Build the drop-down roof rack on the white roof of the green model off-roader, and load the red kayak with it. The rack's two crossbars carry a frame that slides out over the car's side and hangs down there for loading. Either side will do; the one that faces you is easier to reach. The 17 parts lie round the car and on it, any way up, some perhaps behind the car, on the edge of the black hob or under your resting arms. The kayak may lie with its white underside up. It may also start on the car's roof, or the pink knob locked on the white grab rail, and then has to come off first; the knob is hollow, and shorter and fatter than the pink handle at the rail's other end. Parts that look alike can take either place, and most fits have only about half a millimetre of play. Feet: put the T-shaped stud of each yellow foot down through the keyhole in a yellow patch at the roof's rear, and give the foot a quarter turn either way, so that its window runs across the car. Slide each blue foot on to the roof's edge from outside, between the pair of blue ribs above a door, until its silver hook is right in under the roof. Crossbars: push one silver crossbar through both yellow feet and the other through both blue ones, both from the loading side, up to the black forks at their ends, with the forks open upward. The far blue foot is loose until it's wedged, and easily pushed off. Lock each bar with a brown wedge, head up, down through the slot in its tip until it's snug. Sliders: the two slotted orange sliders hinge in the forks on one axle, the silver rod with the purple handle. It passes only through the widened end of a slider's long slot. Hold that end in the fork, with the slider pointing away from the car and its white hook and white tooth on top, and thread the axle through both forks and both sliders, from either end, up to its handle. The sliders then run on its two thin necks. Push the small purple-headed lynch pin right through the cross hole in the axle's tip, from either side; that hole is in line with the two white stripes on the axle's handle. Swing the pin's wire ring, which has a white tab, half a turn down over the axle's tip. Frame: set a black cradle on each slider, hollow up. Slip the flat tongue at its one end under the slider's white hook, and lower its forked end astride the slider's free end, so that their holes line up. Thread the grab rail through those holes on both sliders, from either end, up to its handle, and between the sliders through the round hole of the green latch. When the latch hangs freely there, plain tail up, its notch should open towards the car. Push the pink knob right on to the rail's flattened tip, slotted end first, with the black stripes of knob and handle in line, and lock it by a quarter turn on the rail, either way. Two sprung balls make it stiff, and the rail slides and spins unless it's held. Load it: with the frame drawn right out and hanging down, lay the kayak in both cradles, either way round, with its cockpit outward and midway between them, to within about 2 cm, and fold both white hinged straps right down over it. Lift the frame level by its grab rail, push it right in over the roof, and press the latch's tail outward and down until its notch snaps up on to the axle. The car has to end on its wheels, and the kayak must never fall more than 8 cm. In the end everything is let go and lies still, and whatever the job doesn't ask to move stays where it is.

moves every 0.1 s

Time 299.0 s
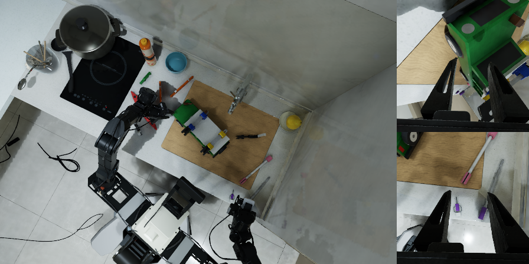C581 R550817228525570567593501464041 L468842324567575502565441548035

L500499507491490501500
L500499507493491500500
L500500507492491500500
L501499508491489501500
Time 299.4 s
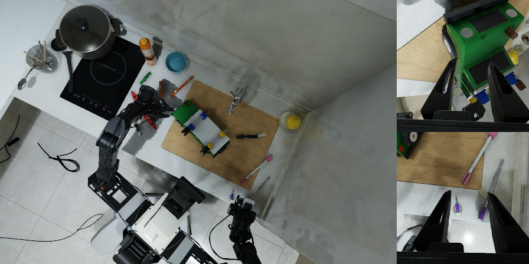C581 R550817228525570567593501464041 L469842327566575502557448563035

L501499508492490501500
L500500504496495500500
hold
hold
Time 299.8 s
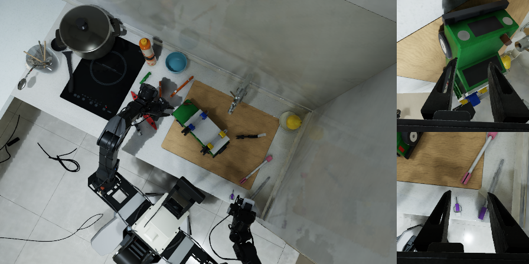C581 R550817228525570567593501464041 L469842328566575502553451569035

hold
L500499504494494501500
L502498508489488500500
L504498511488486500500
L503499511488486501500
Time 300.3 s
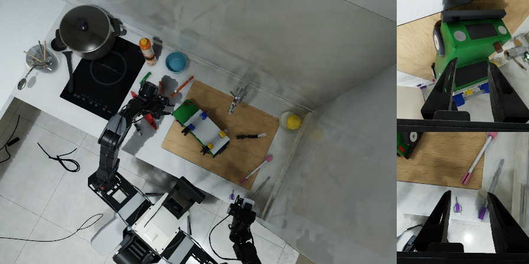C581 R550817228525570567593501464041 L470841331565576502540463584035

L504498511488486501500
L505498510488486500500
L507498510489486500500
L508499510488486501500
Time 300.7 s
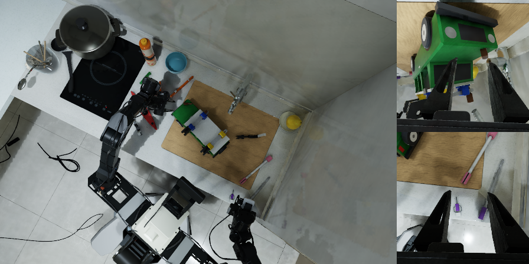C581 R550817228525570567593501464041 L472840335565576502521480596035

L510498511488486500500
L511498510489487500500
L507500506494493500500
L507500503497496500500
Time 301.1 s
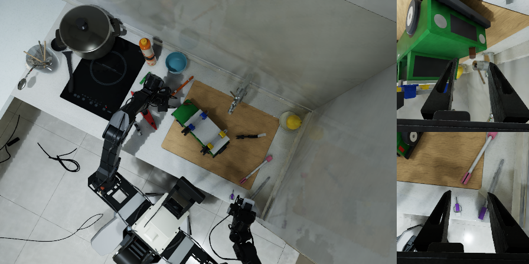C581 R550817228525570567593501464041 L474839338564576502506491599035

L507500502496496500500
L509499502497497500500
L508499503497497500500
L508499502497497500500
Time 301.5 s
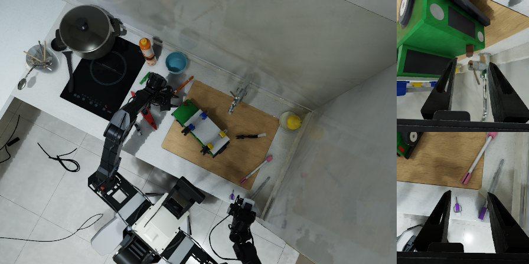C581 R550817228525570567593501464041 L477839339564577503500497600035

L508500502497497500500
L505500501
L502500500
hold
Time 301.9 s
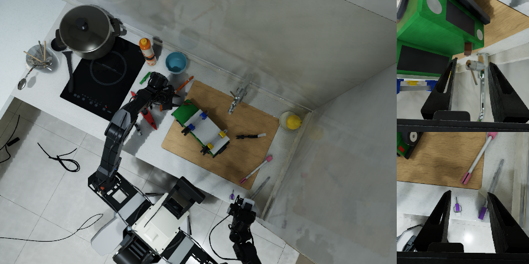C581 R550817228525570567593501464041 L479839340564577502498499600035

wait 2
L508506499500499500493
L513511499500499500493
L513512498
L509512499500499500500
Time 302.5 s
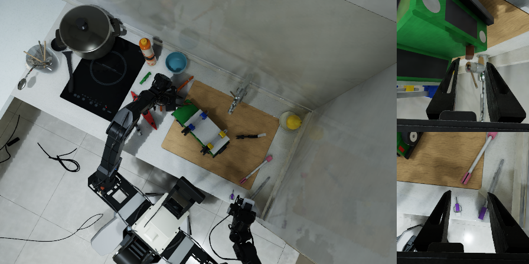C581 R550817228525570567593501464041 L483842340564577503496499600028

L508510500
L507508499
L506507500
L504505500
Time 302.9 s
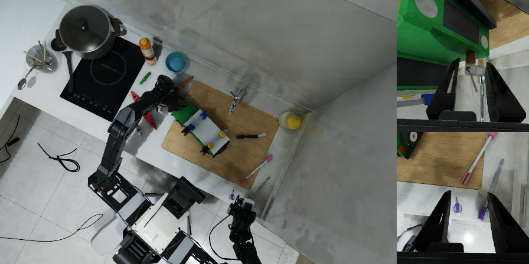C581 R550817228525570567593501464041 L485845339564577503496499600028

L504505500
L505505501
L505505501
L503503500500500500472
